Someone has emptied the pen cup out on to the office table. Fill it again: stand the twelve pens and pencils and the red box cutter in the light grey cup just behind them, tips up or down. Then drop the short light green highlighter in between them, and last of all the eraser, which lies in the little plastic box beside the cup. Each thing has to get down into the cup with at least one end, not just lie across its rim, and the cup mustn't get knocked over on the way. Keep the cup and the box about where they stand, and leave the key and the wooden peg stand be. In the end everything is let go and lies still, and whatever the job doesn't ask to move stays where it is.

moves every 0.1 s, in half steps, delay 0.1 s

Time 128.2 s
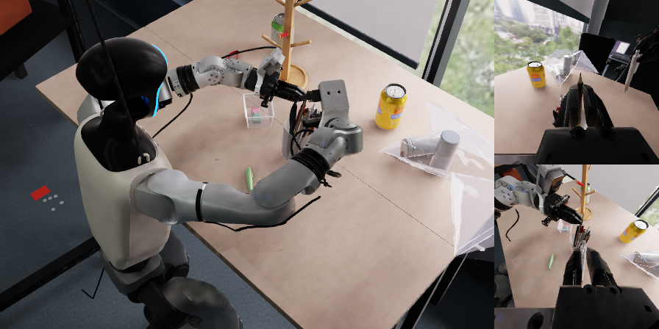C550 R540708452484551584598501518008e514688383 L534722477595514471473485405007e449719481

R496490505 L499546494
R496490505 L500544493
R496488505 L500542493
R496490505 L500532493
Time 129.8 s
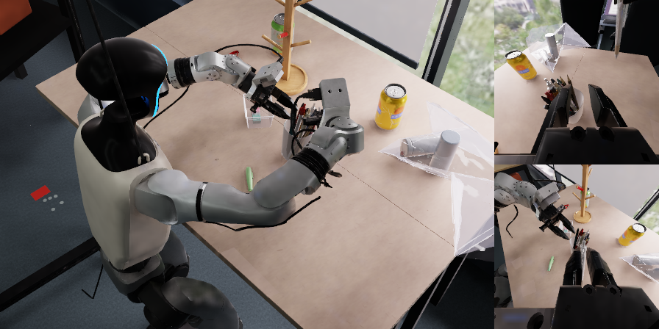C550 R540707452483549586598501519008e514688384 L526728472581540458453504412026e448713485

L465532470533526526500
L465534473533526526500e510484500
L467536474533526526500e512484497
L470534477534526524500
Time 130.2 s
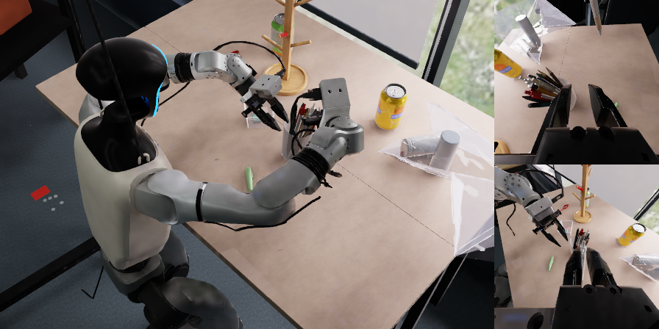C550 R540707452483549586598501519008e514688384 L521732467567560455438511422026e449709486

L468534476534526524500
L468536476534526524500
L468538476533524526500
L469538478534524524500
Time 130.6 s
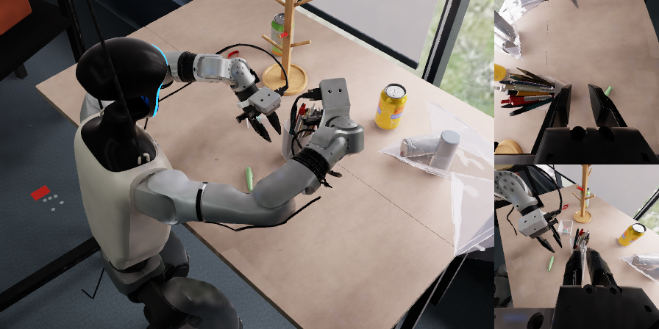C550 R540707452484549586598501519008e514688384 L516736462550576459424516436026e452705485

L469538481533524526500
L471538482534526524500
L471538482534526524500
L471540485534524524500
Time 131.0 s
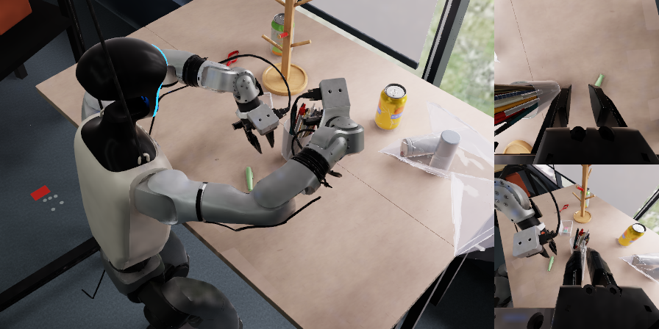C550 R540707452484549586598501519008e514688384 L512741458532589469413515453026e457701482

L473538486534524524500
L474538488534524524500
L482526497523514516500
L487524500520510513500
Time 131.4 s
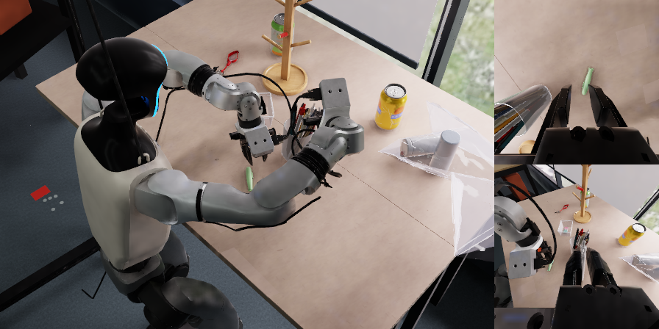C550 R540707452484549586598501519008e514688384 L507747454515597482405510471026e462698477

L487522500520510513500
L490522497521512511500
L493516502515508507500
L496514505512506507500
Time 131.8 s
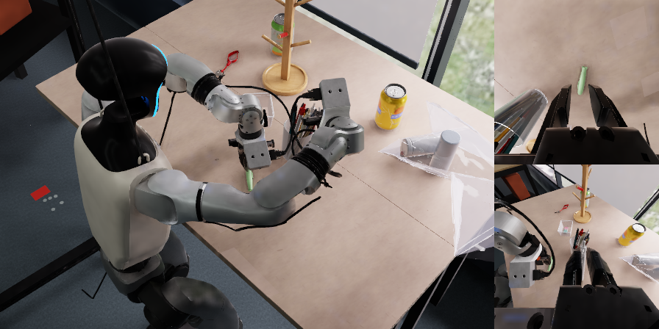C550 R540707452484549586598501519008e514688384 L505750452507599492402505479026e465697474

L496514505512506507500
L497514500514508508500
L496514502515508507500
L496516502515508507500
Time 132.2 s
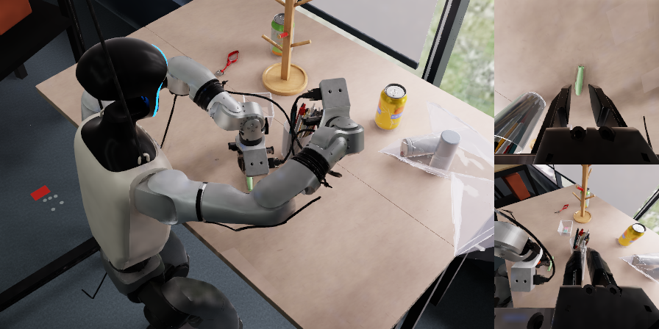C550 R540707452484549586598501519008e514688384 L504752451502600498401501484026e467697471

L498512503512506504500
L501506506506502502500
L504502508
L505500506
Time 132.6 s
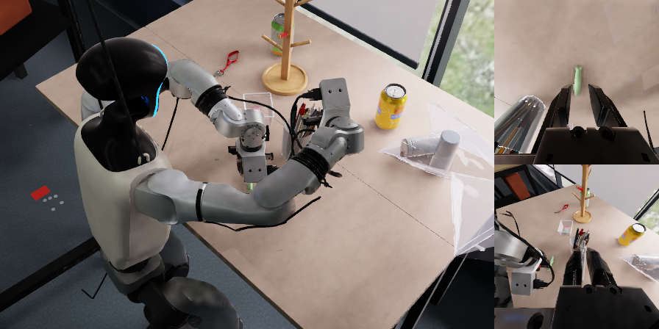C550 R540707452484549586598501519008e514688384 L503754451499600503401499488026e469698469

L502500507
L504500505
L502500504
hold
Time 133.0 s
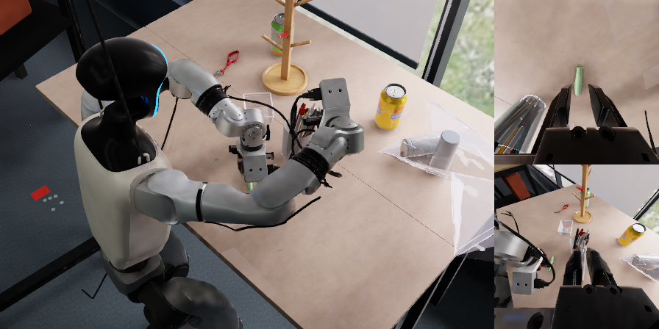C550 R540707452484549586598501519008e514688384 L504754451499600503401499488026e469698469

hold
hold
L499520502500504500500
L498538503500508500500
L500546503500508500500
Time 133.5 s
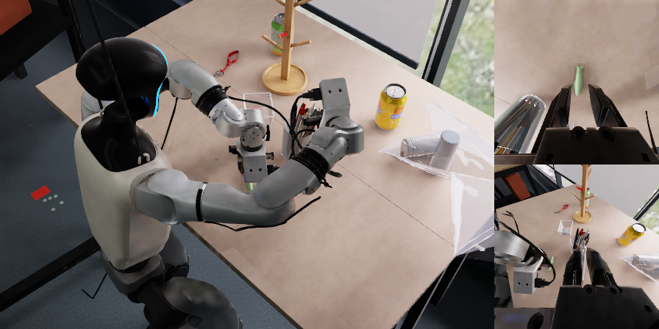C550 R540707452484549586598501519008e514688384 L504755452499600504401499489026e469698469

L500542500
L502534501
L500530500
L500524500
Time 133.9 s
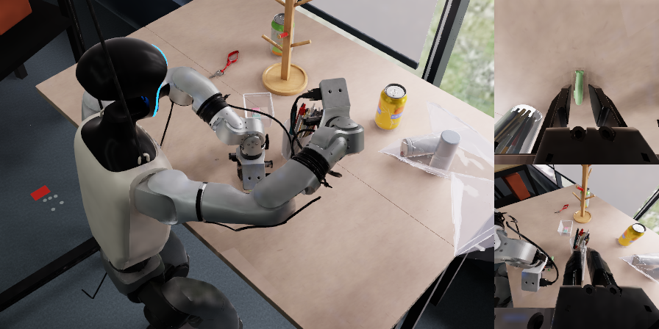C550 R540707452484549586598501519008e514688384 L504762452499600504400499491026e468703468

L500518497
L500510500500500500494
L500506497500500500494
L498504499500500500485
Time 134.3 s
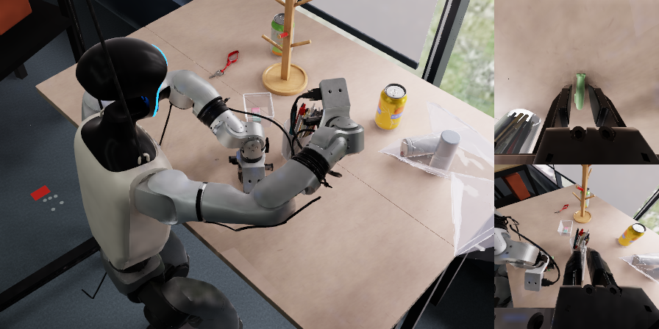C550 R540707452484549586598501519008e514688384 L504764453499600504400499491023e469704468

L498504496500500500488
L497488498499500502486
L497472498499502502490
R496490522510504503493 L498456506494496498490
